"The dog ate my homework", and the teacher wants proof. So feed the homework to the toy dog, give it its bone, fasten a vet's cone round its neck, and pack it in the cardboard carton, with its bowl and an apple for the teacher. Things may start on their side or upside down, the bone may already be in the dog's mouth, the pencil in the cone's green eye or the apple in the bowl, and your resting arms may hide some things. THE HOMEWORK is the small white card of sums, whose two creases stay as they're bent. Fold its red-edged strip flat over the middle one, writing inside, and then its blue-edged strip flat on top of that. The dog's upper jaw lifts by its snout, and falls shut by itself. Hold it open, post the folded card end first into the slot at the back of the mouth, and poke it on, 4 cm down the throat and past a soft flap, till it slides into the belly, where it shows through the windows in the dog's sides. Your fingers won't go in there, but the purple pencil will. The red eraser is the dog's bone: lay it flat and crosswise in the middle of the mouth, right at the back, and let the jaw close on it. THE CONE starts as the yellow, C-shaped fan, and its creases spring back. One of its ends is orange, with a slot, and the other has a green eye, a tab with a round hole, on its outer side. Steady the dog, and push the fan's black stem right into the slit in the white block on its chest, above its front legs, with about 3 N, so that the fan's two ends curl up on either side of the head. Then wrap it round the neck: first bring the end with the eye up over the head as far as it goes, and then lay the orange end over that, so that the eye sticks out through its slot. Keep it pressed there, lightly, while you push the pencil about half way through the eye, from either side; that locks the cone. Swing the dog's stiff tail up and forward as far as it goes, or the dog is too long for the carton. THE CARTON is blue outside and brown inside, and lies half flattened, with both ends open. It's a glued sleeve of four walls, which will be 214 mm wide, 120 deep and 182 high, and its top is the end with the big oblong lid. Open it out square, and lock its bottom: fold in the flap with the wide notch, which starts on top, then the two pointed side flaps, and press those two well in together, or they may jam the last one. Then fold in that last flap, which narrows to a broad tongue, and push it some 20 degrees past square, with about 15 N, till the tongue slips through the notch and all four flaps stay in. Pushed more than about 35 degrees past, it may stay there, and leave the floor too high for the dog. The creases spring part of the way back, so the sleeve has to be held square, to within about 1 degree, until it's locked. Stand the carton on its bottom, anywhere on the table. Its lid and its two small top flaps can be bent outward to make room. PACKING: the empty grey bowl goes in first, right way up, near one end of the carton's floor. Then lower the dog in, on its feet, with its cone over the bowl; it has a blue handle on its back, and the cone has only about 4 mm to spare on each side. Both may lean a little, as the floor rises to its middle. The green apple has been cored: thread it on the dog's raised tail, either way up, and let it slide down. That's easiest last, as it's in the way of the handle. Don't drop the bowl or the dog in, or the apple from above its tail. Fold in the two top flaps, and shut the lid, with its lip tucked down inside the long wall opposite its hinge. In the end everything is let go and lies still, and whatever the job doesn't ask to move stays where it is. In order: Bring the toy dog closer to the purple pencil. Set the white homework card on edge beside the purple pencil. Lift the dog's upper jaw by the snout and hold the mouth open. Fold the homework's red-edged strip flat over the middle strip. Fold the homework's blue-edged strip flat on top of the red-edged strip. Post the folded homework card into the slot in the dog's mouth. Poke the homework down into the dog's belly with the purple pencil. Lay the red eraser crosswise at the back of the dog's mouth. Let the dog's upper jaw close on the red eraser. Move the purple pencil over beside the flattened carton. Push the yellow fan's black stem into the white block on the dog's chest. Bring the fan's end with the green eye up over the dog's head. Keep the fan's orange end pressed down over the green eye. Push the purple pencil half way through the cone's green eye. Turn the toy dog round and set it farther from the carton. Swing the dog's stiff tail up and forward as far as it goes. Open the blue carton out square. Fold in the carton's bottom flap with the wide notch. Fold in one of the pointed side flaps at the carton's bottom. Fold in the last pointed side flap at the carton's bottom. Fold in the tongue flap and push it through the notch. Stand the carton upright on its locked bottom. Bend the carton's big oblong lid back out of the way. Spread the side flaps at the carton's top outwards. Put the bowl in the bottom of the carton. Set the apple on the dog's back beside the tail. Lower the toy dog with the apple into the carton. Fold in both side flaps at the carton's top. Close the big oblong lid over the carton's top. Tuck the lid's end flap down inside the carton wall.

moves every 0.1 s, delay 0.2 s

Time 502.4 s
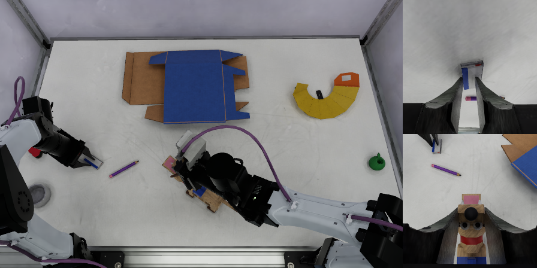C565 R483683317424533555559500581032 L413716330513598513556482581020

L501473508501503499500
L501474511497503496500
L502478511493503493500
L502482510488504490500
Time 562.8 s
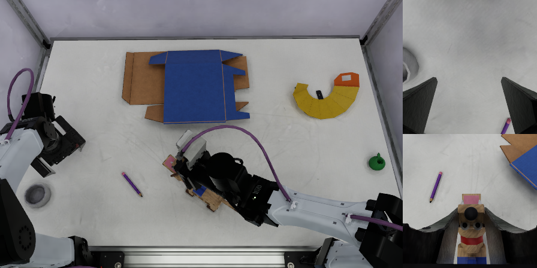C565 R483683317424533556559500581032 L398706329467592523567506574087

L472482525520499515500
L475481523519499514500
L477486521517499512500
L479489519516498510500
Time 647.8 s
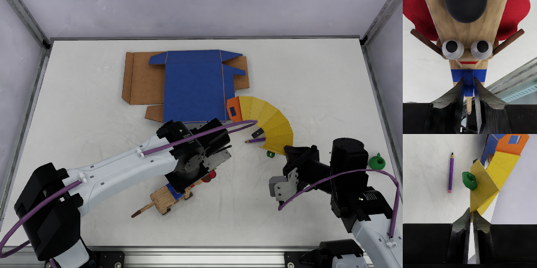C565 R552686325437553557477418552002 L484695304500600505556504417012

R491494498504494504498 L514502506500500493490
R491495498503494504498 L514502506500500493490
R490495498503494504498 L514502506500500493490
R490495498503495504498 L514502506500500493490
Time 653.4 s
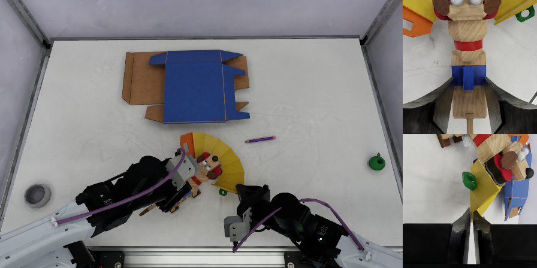C565 R521698303425545549491420560002 L486695304561567542555503417040

R495495498501499505498 L503496501
R497497498500499503498 L503496501
R498498499 L503496501
R499499499 L503496501
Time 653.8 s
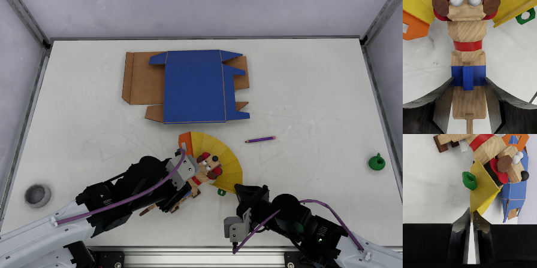C565 R520697303423542549494420559002 L486695304561567542555503416040

R499499499 L502496501
R498499499 L502497500
L501498500
R499499499
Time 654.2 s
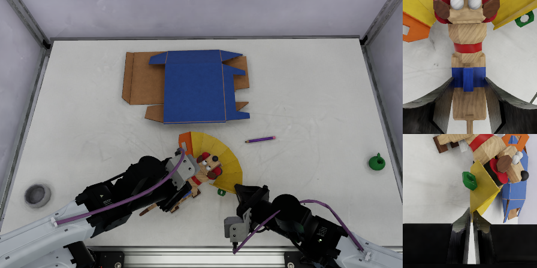C565 R520697303423542549494420559002 L486694305562566543555503417040

hold
hold
hold
L500500499500500500460
L500500499500500500460
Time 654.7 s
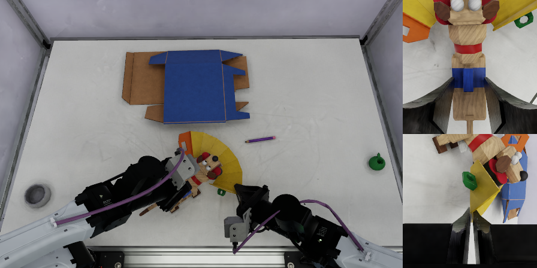C565 R520697303423541549495420559002 L486694305562565543555503417040

L500500499500500500474
L500500500500500500489
L500500500500500500489
L500500500500500501489
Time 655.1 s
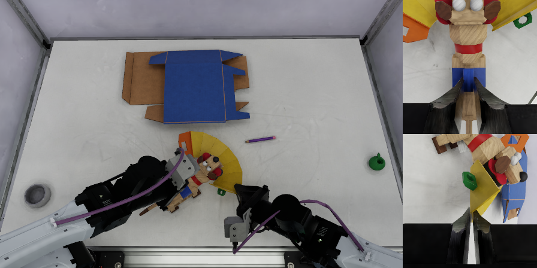C565 R520697303423541549495419559002 L487694305562565543555502417012

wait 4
R499500496
R499499493499500499498
R499499491
R499501492498502498498
R499501495498503497498
R499501498499504497499
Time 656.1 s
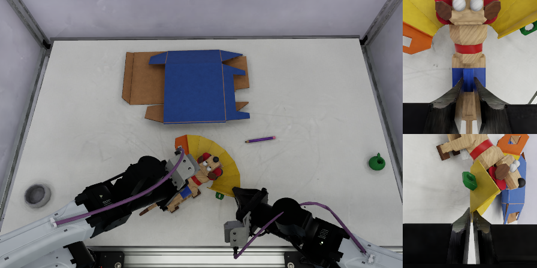C565 R518696300421540546494420559002 L487694305562565543555502417012

R501499501500504498499
R501498504500504499499
R501496504500503499498
R501498504500503498498
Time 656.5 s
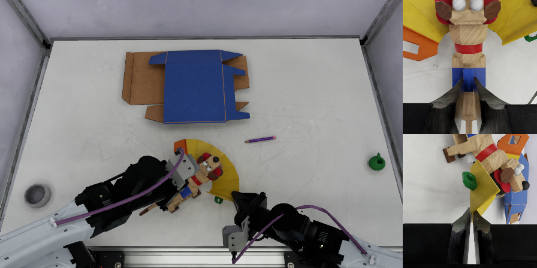C565 R518696298422541546493420560002 L487694305562565543555502417012

R501497504500503499498
R501497504500503499498
R500496504
R500496504
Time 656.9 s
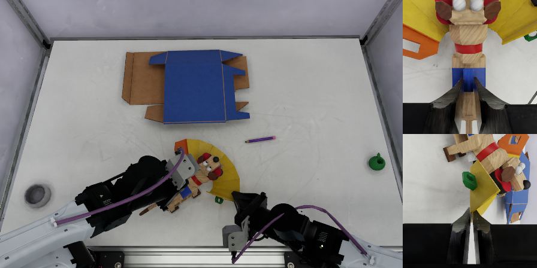C565 R518697298422542547493421560002 L487694305562566543555502417012

R500497504
R500496504
R500496504
R500496504
R500496504
R500496504
R500496504
R500496504
R500496504
R500495504
R499494503
R498495502
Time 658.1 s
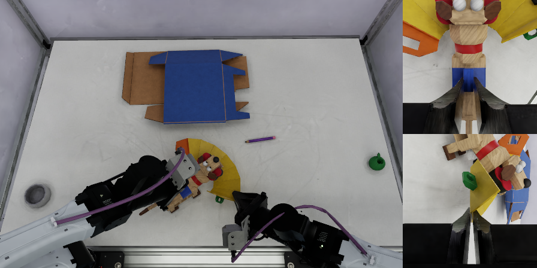C565 R518697299423542548494421561002 L487694305562566543555502417012

R499497501
R499498501
R499497501
R499497501
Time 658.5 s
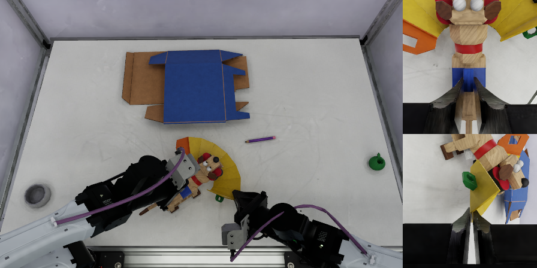C565 R518696299423542548494421560002 L487694305562566543555502417012

R499497501
R497496501
R495494500500502502498
R495494500
R497495500
R499495502
R499494503
R498494502
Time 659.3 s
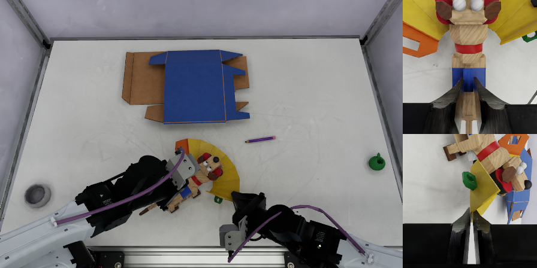C565 R517697298424544548494421561002 L487694305562566543555502417012

R498494502
R498494502
R498494502
R498494502
R498494502
R498494502
R498494502
R498494502
R498494502
R498494501
R498495501
R499496501
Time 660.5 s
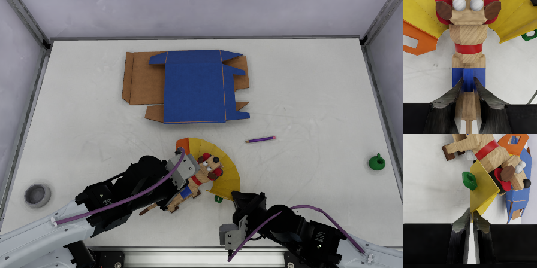C565 R517696299424543549495421561002 L487694305562566543555502417012

R499498501
hold
hold
hold
hold
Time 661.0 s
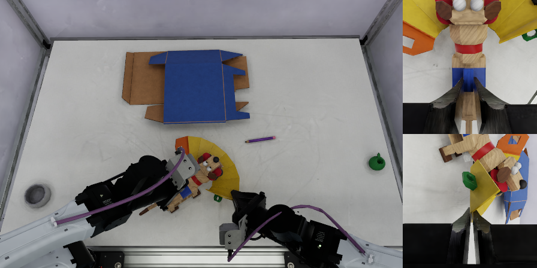C565 R517695299424542549496421561002 L487694305562566543555502417012

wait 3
R497500498500499500499
R495500496
R492500494500498501498
R491500492499497501498
R490500491499496502498
R490499491499496502498
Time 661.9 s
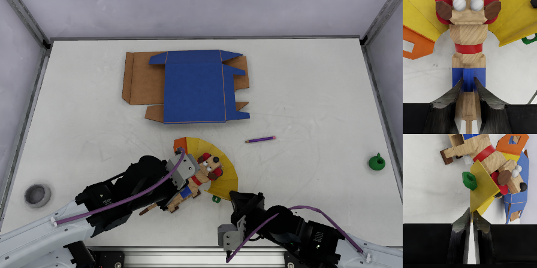C565 R516696298423542549495421561002 L487694305562566543555502417012

R489499491499496502498
R489499490499496502498
R491499492499496502498
R490499491499496502498
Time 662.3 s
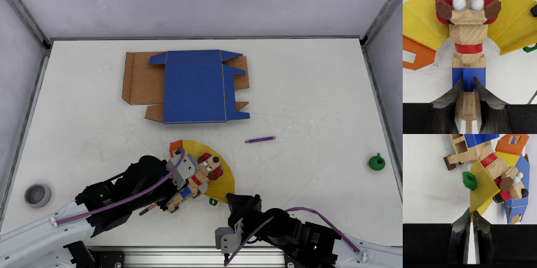C565 R514696297423542547495421561002 L487694305562566543555502417012

R489499490499496502498
R489499490499496502498
R489498490499496502498
R489498490499496502498
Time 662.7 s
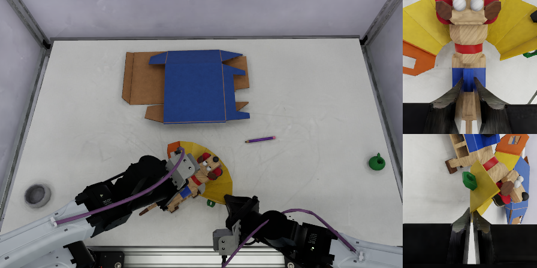C565 R512696296422541547495421561002 L487694305562566543555502417012

R490498491499496502498
R491498492499496502498
R493498492499496502498
R493498492499496502498
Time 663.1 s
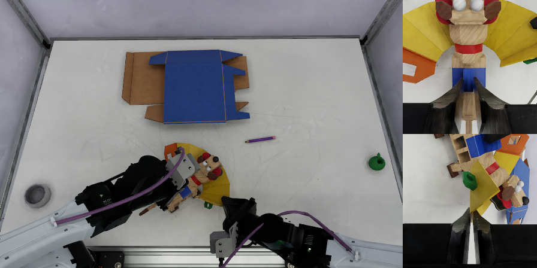C565 R511696295422541547495421561002 L486694305562566543556502417012

R493498492499496502498
R493498492499496502498
R493498492499496502498
R493498493499496502498
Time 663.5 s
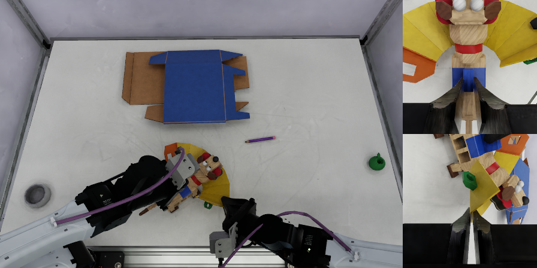C565 R511696295422541547495421561002 L486694305562566543556502417012

R493498493499496502498
R493498493499495502498
R493498493499495502498
R493498493499495502498
R493498493499495502498
R494498493499495502498
R494498493499495502498
R494498493499495501498
R494498493499495501498
R494498493499496501498
R494498493499496501498
R494498493499496502498
R494498493499496502498
R494498493499496501498
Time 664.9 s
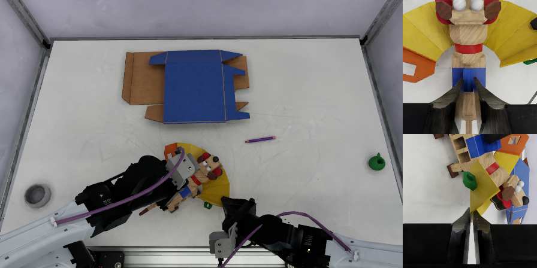C565 R511696295422541547495421561002 L486694305562566543555502417012

R494498493499496501498
R494498494499496501498
R495498494499496501498
R494498494499496501498
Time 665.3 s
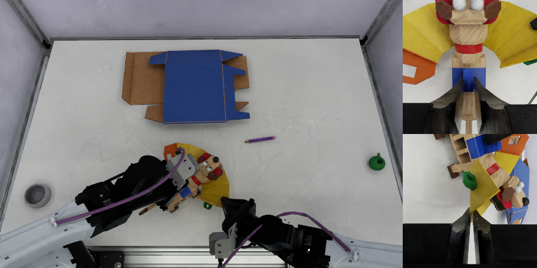C565 R511696294422541547495421561002 L487694305562566543555503416012

R495498494499496501498
R495498494499496501498
R495498494499496501498 L492492495500499499529
R495498494499496501498 L483484489500499499529
R495498494499496501498 L480478490498499499526
R495498494499496501498 L479479491495499499500
R498498498498499501498 L482486501488499500500
R501499503498502500498 L484491507482499500500
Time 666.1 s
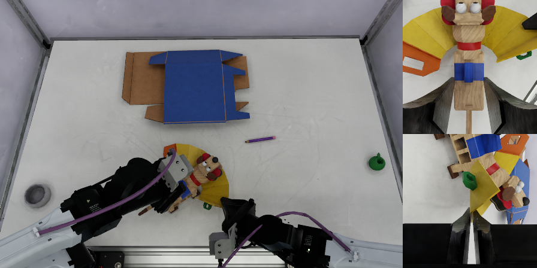C565 R510696294421541546495421561002 L484687303564562545555503417040

R502496505492503499498 L486492512476500497500
R502494507487504498498 L488494512472502495500
R502492508480504498498 L489497511469504493500
R503492508476505498499 L491499508468505491500
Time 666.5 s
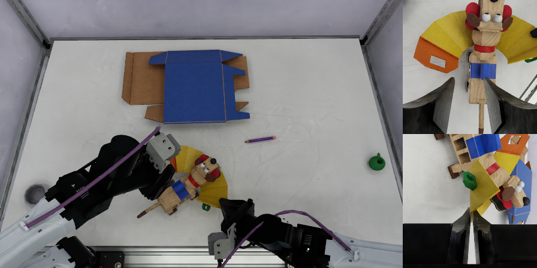C565 R509695294421543544494423564002 L478682310563566541560492421040

R503492509473506498499 L493500506468505490500
R503492509472506497499 L493501505468505489500
R501492510472507497499 L493502506468504488500
R502492510472507497499 L493503507467504487500
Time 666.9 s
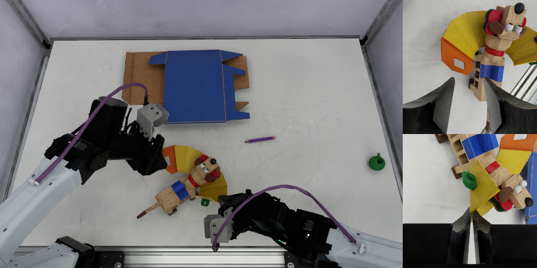C565 R509693296424555534493440580002 L474681319567570526561468428040

R502493510472507497499 L493506506467503487500
R503494509472507497499 L493507506467502486500
R503494509472507496499 L492509505467502486500
R503495509472507496499 L492509506467501486500
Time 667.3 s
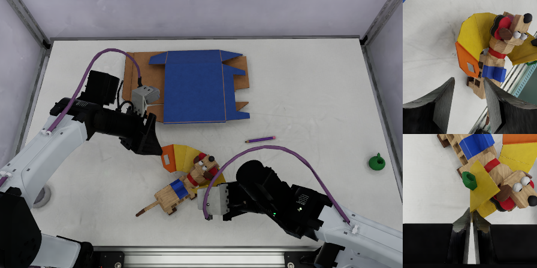C565 R508690299427565521496465594002 L470684328572569508558446439040

R504496508472507495499 L494509504470500486500
R505497507471508495499 L495509501472500487500
R505498506471508495499 L499507495476500488500
R506498505470508494499 L502505495480499489500
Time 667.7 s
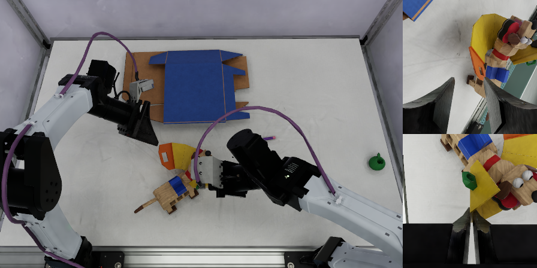C565 R506688303431572507501491600002 L467691336578563493553429455040

R507499503472507495499 L510504490484499491500
R508501501474506495499 L514501489487499492500
R509502498478505495499 L516499489489498493500
R509503494483503496498 L515498490490498494500
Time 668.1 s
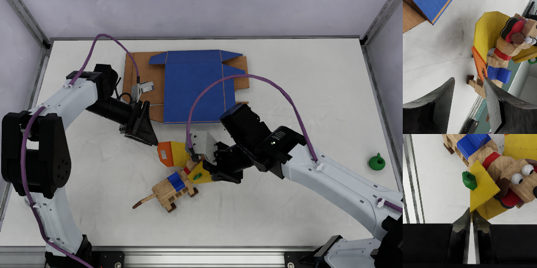C565 R505686307434575494508515599002 L466696337580557485550421464040

R509503494485503496498 L515500489490498494500
R509503495486503496498 L514502487489498495500
R509502497486504497498 L513503486488497495500
R509502496486504496498 L513504484488498495500
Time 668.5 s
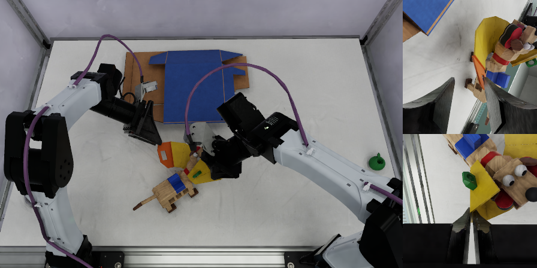C565 R504686308435575487511526596002 L469697338581556485548421463040

R510503494487503497498 L511503485489498495500
R510503494486503496498 L509500486489498496500
R510504493485503496498 L506499487489498496500
R510504493485503496498 L505498486489498496500
